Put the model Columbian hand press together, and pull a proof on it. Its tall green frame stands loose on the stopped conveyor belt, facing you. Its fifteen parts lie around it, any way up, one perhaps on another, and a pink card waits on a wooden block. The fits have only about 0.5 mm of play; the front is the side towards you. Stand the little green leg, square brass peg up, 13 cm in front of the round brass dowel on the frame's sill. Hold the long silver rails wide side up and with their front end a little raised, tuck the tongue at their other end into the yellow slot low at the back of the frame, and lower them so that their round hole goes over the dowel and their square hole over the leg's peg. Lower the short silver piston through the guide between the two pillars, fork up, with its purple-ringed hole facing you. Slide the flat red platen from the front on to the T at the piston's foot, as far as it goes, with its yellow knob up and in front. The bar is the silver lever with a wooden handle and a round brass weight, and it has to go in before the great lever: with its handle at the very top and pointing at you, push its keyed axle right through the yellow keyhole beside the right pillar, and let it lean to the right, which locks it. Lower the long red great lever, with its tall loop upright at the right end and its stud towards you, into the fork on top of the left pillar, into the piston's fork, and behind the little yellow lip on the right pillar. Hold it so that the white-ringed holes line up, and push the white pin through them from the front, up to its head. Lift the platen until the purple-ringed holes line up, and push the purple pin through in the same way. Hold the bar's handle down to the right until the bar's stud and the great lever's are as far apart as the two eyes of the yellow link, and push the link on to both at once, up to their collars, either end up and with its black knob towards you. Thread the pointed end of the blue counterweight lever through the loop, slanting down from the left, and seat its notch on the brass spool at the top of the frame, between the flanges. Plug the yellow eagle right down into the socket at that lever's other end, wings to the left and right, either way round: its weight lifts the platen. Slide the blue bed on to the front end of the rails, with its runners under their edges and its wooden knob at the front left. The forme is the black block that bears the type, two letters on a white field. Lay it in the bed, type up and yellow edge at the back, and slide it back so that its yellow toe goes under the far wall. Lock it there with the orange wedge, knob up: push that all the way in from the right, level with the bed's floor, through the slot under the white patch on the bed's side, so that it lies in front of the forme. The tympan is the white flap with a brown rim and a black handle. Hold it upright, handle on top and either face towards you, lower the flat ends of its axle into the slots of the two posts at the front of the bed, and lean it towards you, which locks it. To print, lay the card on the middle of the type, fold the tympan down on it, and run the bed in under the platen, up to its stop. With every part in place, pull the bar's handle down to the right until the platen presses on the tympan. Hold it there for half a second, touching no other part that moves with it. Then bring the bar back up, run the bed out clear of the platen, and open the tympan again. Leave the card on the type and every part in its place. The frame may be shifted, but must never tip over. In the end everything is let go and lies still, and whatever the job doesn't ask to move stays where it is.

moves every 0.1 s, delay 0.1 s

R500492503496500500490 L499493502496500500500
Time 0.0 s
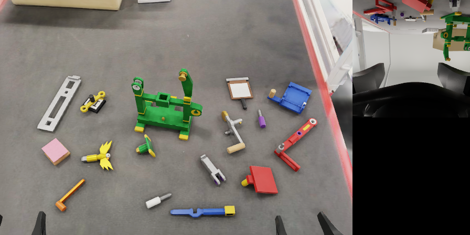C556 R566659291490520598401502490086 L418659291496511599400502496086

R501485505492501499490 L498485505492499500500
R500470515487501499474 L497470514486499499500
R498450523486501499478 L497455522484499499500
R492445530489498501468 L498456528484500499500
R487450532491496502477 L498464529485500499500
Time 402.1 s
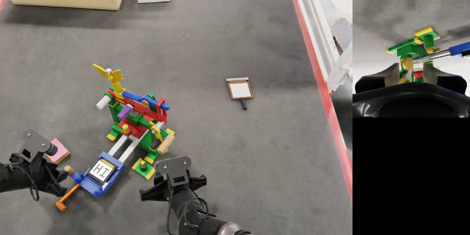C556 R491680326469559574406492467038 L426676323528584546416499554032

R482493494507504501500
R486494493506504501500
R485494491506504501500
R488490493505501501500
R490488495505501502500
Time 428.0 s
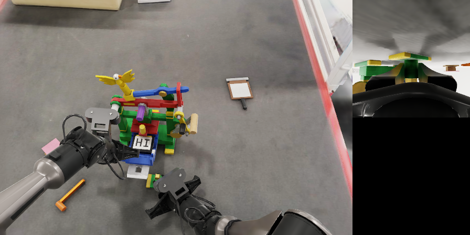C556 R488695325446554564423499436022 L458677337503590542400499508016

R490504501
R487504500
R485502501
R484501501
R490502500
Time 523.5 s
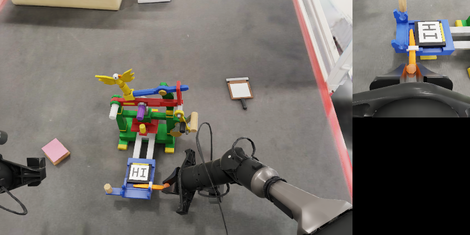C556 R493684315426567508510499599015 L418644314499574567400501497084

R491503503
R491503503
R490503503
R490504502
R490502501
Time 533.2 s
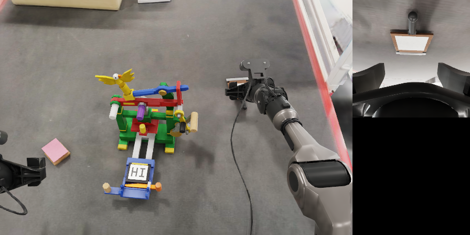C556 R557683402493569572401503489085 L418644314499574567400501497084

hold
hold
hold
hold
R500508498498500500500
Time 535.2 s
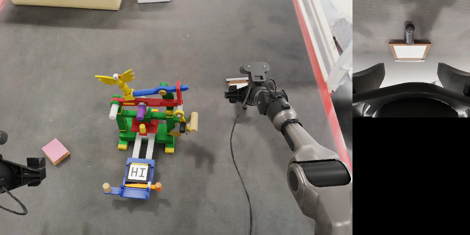C556 R556687400492573568401499489085 L418644314499574567400501497084

R500512497496501500500
R500507498
hold
hold
hold
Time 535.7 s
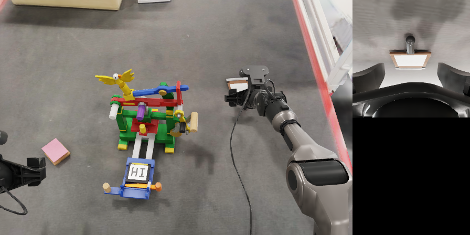C556 R557691399493576565401499490085 L418644314499574567400501497084

hold
hold
R498498505502499500500
R497497510
R497503513
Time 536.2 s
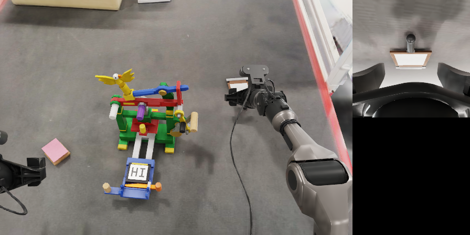C556 R557690400493575566400499490085 L418644314499574567400501497084

R497508513
R497511509
R497512506
R497510504
R497508504
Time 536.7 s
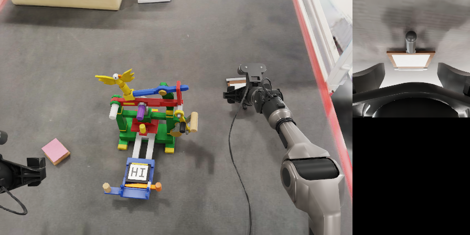C556 R557694404493575566401499490085 L418644314499574567400501497084

R497507503
R498506504500500500500
R498506504
R498503503
R498501501
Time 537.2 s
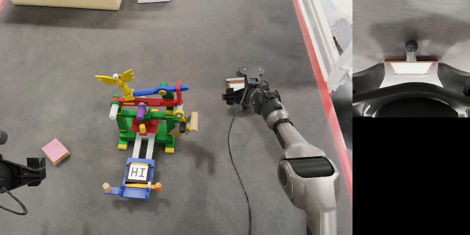C556 R557697405493575565400499490085 L418644314499574567400501497084

R498498501
R498497501
R499498501
hold
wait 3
R499499500500499500460
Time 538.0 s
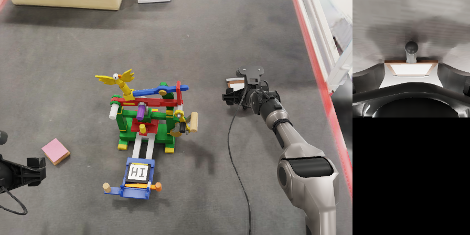C556 R556698405493575566400499490085 L418644314499574567400501497084

R499499500500499500460
R500499500500500500460
R500499500500500500460
R500499500500500501460
hold
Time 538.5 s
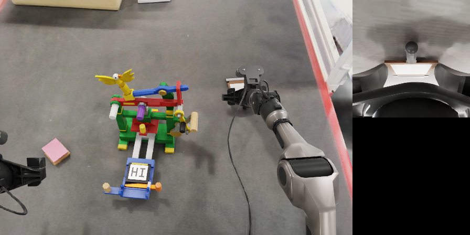C556 R556698405493575566401499490075 L418644314499574567400501497084

hold
hold
hold
hold
R501489501 L510504504501504501500
R502480502501501499490 L520508509502509501500
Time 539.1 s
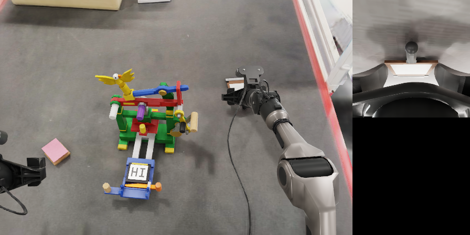C556 R556697405492575565401499489075 L418644314499574568400501497084

R496476496500501501490 L531508515504514501493
R491475490499501503490 L537508519506516502493
R490478489498501503490 L534505517506515501500
R487485477495503506490 L535504516507514501493
R485492466492506509490 L537503515508515501494
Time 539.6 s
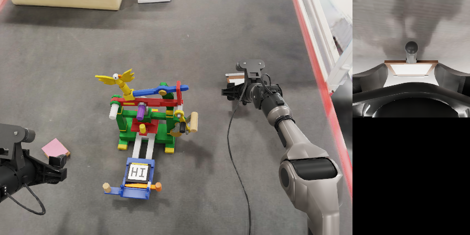C556 R554690403491576565401497490075 L430646319510570570401499515076

R486495462491507510490 L537503514508515501500
R486496460491507510490 L538503512509515501493
R487497458491508510490 L541503511509515500493
R488499458492508510490 L540502509509514500500
R490502457491508510490 L541502507510514500493
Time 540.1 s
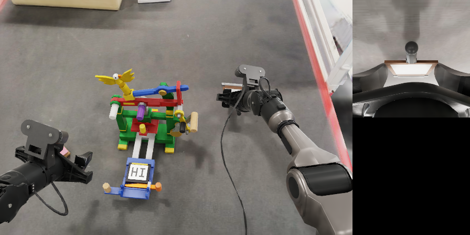C556 R548686388487581558401485500075 L445649324524564572406496535066

R491504456491508509490 L542501505511514500493
R492506457491508508490 L542501504511514500500
R493508456490509508490 L541501502511513500493
R493510455489508507490 L540501499511512500493
R493513454488508507490 L540501498512512500500
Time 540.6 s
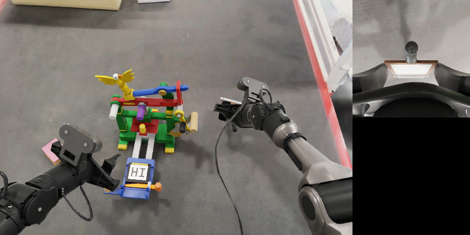C556 R543683370483585550405473514075 L464653325540557572417490554053

R496514465490506505490 L528498498509509500500
R495514465488506505490 L529498496510509501492
R492513461487507506490 L534500493511510501492
R491513456485508507490 L539502491512511501500
R488512455484509507490 L539504488513511501491
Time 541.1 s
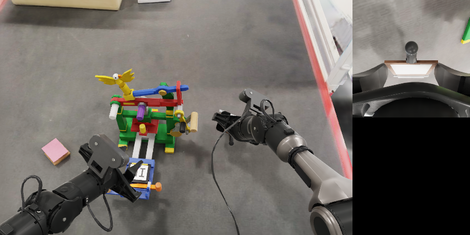C556 R540682358480587545409467523075 L477656323548552571425483564045

R487512454482509507490 L538505486513511502491
R486512454482509507490 L537505485514510502500
R487513452481509507490 L534503485515509502491
R487513450480509507490 L532500486516508502491
R488514451480509506490 L529498487515507501500
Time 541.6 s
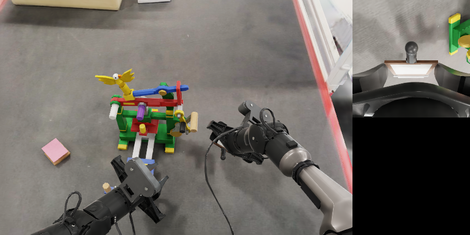C556 R533678343474590536417460538075 L493663316558545568438470572030

R484513453479510507490 L517493492512505500500
R479512454479510507490 L507490496508502498500
R482514462481508506490 L501487499506501497500
R475515471482509505490 L500486500505500497500
R470516478482509505490 L500487499504500497500
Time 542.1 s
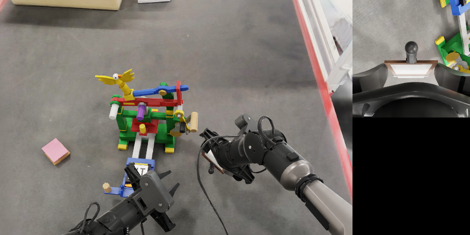C556 R524674329465590525428457555075 L498665314560541568443463573028

R469516483483509505490 L500487499504500497500
R471517486484507504490 L499488499504500498500
R477520487485506502490 L500490499503500498500
R483521488486505501490 L500494499
R486521488488504500490 L500497500
